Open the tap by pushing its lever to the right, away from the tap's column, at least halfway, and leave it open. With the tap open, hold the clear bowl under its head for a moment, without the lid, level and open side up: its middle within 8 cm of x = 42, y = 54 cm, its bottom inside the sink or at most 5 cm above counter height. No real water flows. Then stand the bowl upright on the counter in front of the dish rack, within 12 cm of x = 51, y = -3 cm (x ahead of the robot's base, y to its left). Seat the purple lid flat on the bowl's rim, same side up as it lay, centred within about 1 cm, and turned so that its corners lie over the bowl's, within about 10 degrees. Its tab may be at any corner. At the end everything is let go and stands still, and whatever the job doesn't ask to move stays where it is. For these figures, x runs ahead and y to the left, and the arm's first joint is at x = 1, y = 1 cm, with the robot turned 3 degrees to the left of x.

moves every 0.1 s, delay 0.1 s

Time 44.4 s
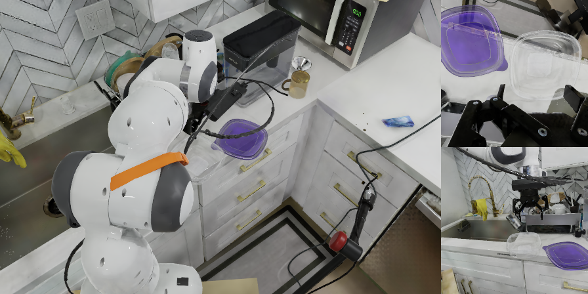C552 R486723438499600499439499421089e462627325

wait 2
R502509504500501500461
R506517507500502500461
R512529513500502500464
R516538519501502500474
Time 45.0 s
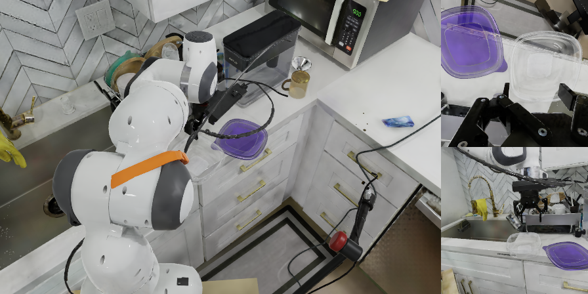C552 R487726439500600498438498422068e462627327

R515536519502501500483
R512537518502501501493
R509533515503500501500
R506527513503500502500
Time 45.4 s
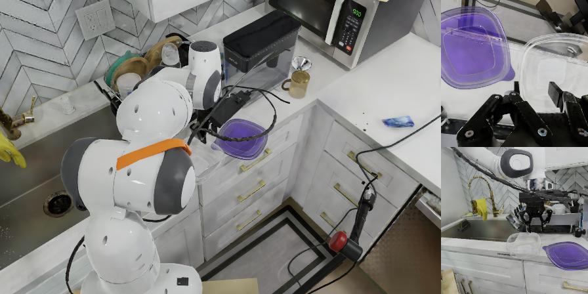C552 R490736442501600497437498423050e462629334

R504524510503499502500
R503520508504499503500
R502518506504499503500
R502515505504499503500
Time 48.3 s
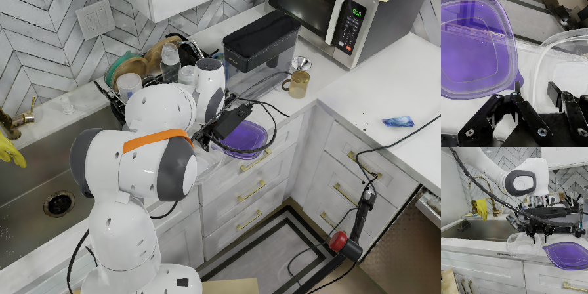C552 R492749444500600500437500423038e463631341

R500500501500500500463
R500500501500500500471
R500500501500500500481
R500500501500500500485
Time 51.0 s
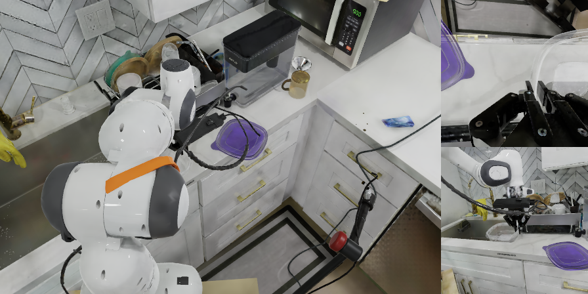C552 R468738429497600500421498438016e460626319

R467498476500513497490
R462499476500514497490
R469499479500511497490
R467499482500512498490
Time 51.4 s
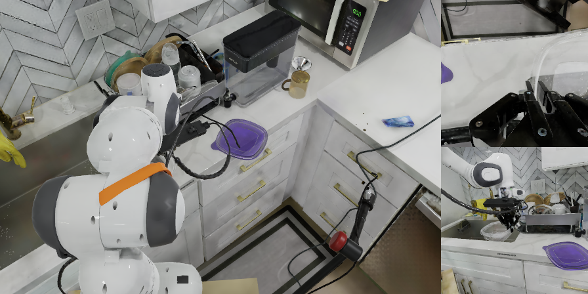C552 R455738424498600499415498448016e459625314

R465499484501513498490
R459499485501515498490
R466499487501512499490
R463500489501512499490
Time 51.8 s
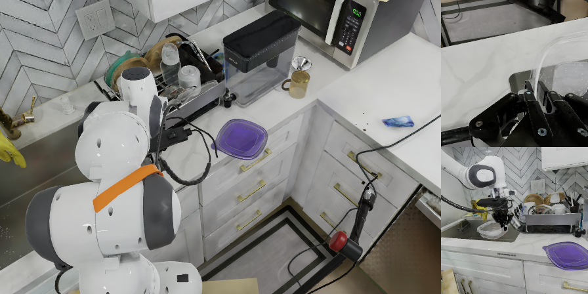C552 R444738421499600499410499457016e457625312

R461500490501513500490
R456501491501515500490
R464501492501512500490
R463501493500512500490
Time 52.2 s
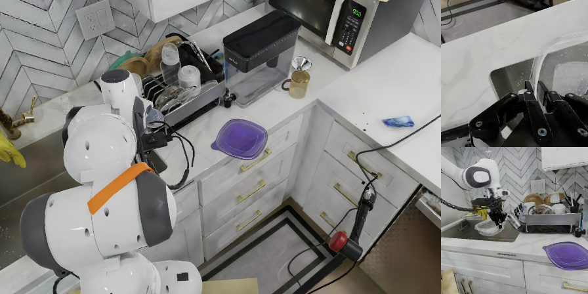C552 R434738419499600499406499466016e456625311

R462502494500513500490
R456502495500515500490
R464502498500512499490
R462505498500513499490
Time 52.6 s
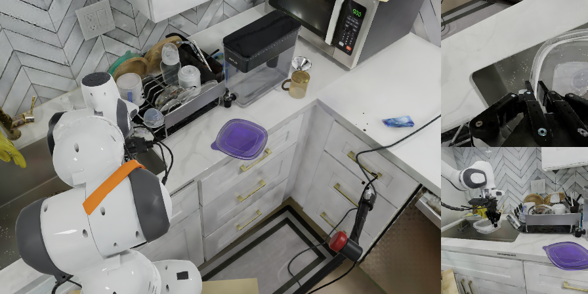C552 R421739416499600500403499477016e454625311

R460508498500514500490
R457511497500515500490
R455517495499515500490
R455522493499516500490
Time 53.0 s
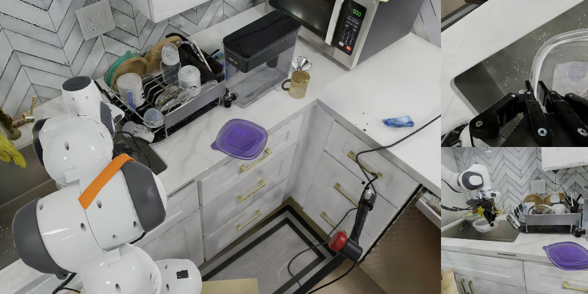C552 R410741415499600501401499489016e452625314

R462522493499515500490
R464526492499515500490
R466529491499515500490
R472526492500513499490
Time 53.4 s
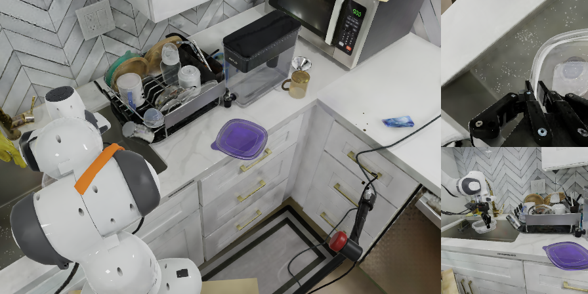C552 R399748412499600500400499502016e450626319

R471529491500513499490
R471530490500513499490
R475527491500512498490
R472527491500511498490
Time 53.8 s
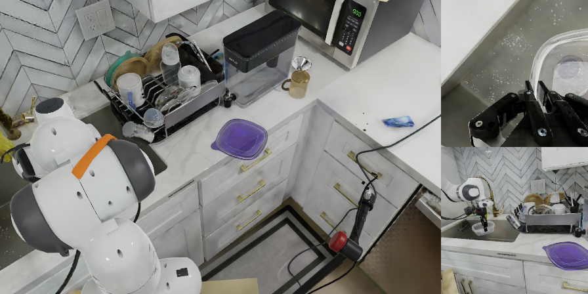C552 R390756409498600499401498513016e447627325

R468525491501511498490
R470521494501509498490
R464516496501507498490
R459512499500506498490
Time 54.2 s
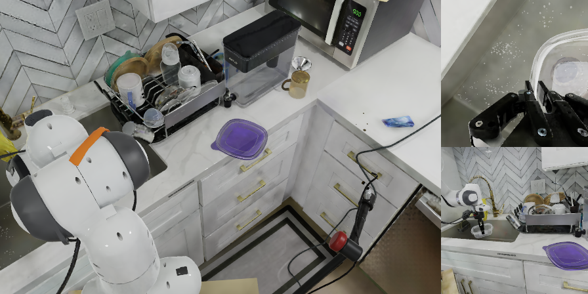C552 R382762405498600500402498521016e444629330

R462508501500504498490
R459506502500503498490
R457505502500502498490
R463504502500502497490
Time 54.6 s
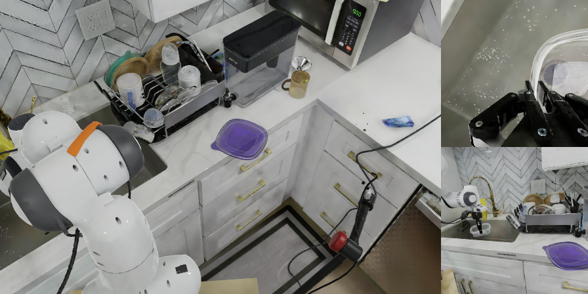C552 R369763405497600500403497523016e441631336

R465503501500502497490
R470503500499502496490
R474503500499502496490
R478503501499502496490
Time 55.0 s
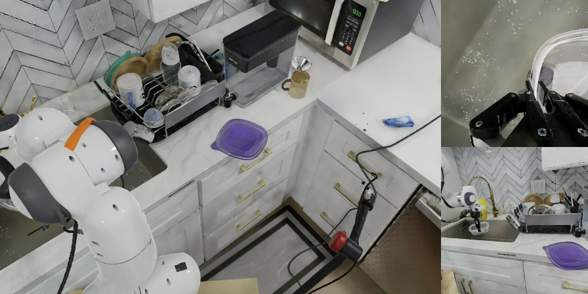C552 R358763405496600500403496524016e437634340

R483503501500502496490
R487503501500502495490
R490503500500501495490
R492502500500501495490
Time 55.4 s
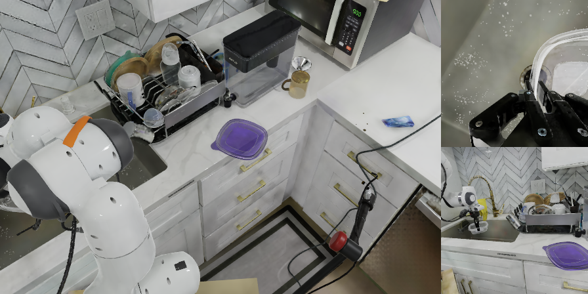C552 R353764405496600500403496524016e435635343

R493502500500501496490
R493502500500502496490
R494502500500502495490
R497503500500502495490
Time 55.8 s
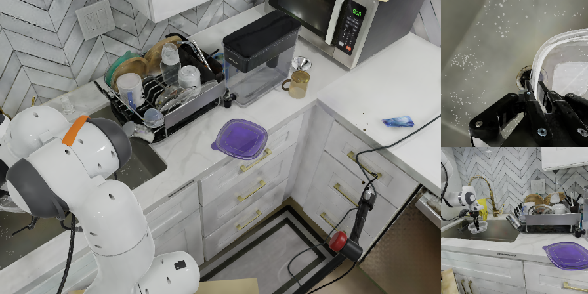C552 R350764405496600500403496524016e434636344

R499503500500502495490
R501503500500501496490
R503502500500501496490
R503502500500501495490
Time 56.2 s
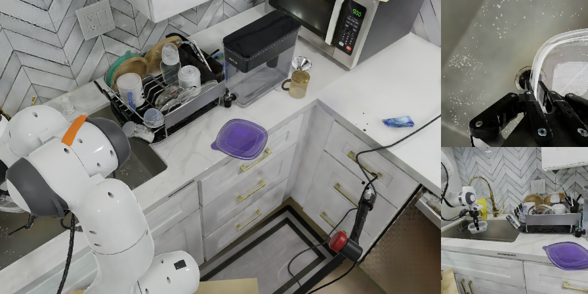C552 R349764405496600500403496524016e433637345

R503502500500501495490
R502502500500501496490
R501502500
R502501501
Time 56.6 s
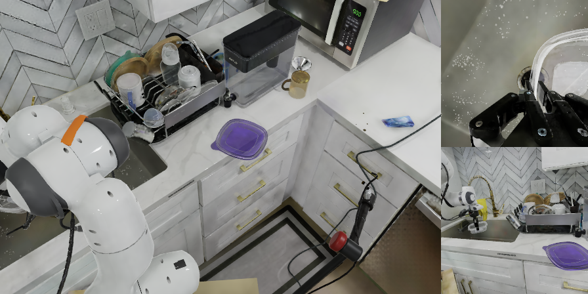C552 R349764404499600500403499525016e433637345

R502501502
R502500501
hold
hold
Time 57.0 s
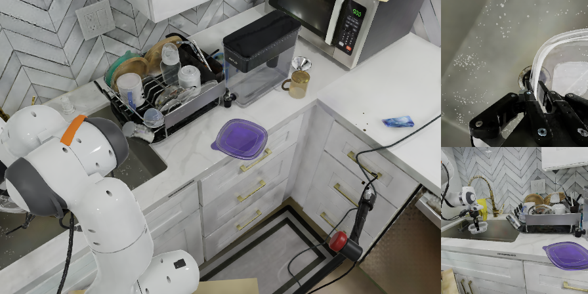C552 R350764405500600500403500525016e432637345

hold
R511499500
R523499500
R537499500
R549498499
R548496497
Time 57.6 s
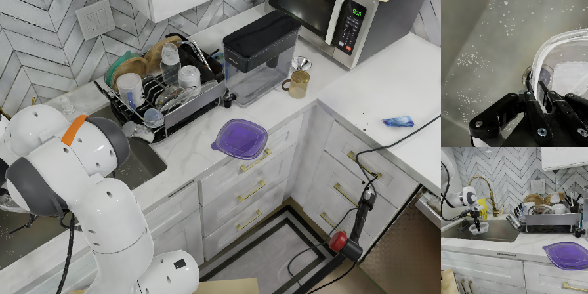C552 R356766406502600499404502526016e434636344

R550494496501499503490
R550494495501498504490
R546495495501498504490
R548492496502497504490
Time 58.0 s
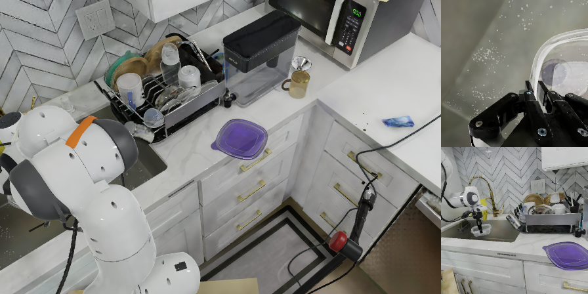C552 R369765407503600498404503527016e439633340

R549488498502496504490
R545487498502496503490
R547477501502494503490
R548469503502491503490
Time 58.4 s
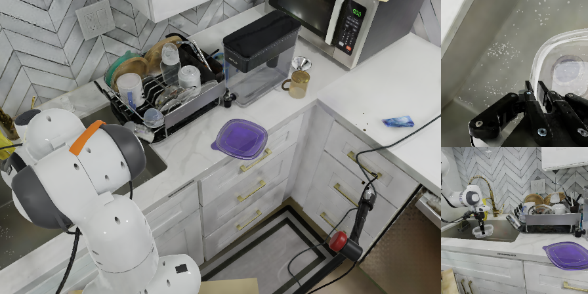C552 R382763408502600499403503524016e443630333

R551461505501489503490
R553455506501488502490
R554453505501487502490
R553454504501486502490
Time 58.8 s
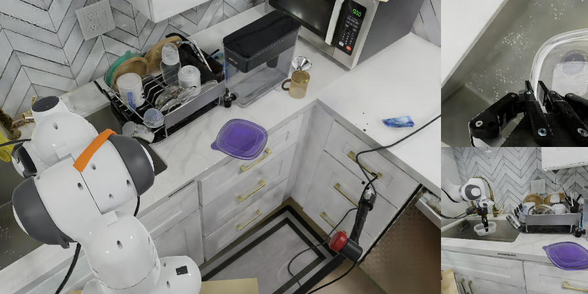C552 R395751413502600500401502514016e448627325

R552463501500486502490
R551472499500486502490
R546480498500487503490
R547488497500486503490
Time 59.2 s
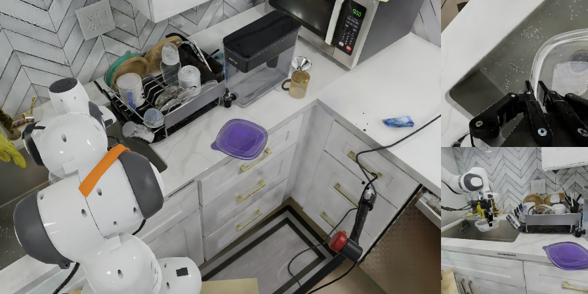C552 R410741416502600500400502502016e452626316

R548493496500486503490
R550496495500486502490
R536498494500489502490
R537499494500489502490
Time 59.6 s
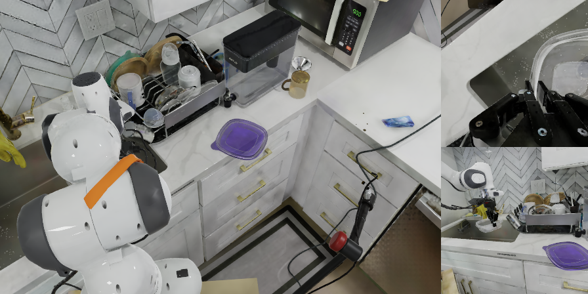C552 R423739417501600499400501491016e455625313

R539499494501488502490
R547499495501486501490
R538499495501489501490
R540498496501488501490
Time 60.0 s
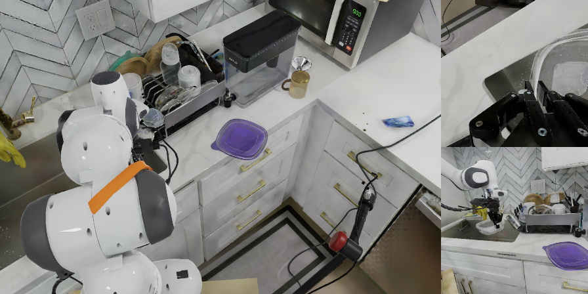C552 R434739418500600499402500482016e457625311

R542498497501487500490
R549498498501486500490
R539499497501489500490
R539499501501487500490
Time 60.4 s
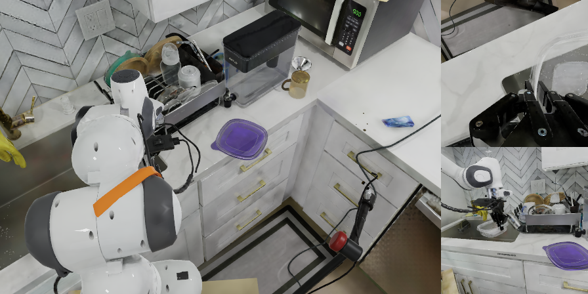C552 R446738419500600499404499472016e458625310

R539499506501485500490
R544499511501482500490
R535499510501486500490
R533500519501485500490
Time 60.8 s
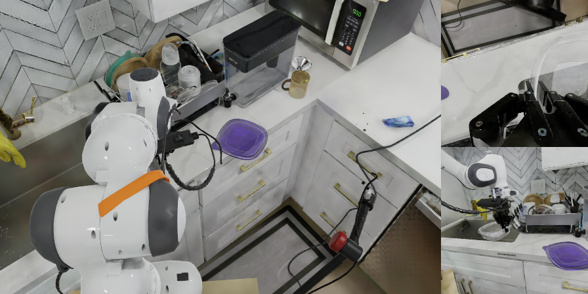C552 R457738421500600499408499460016e460625312

R531501527501483500490
R532502534501481500490
R532503541501480500490
R530505546500480500490
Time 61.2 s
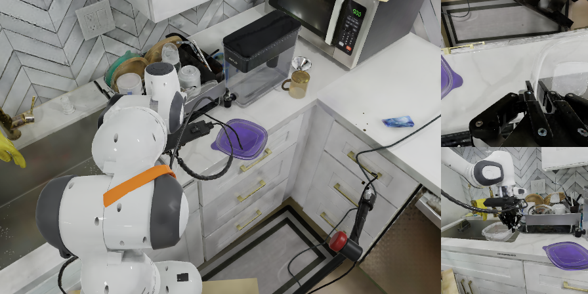C552 R465737428500600500415500447016e460626317

R526505549500480500490
R523506551500480501490
R520507550500480501490
R518507547499481502490
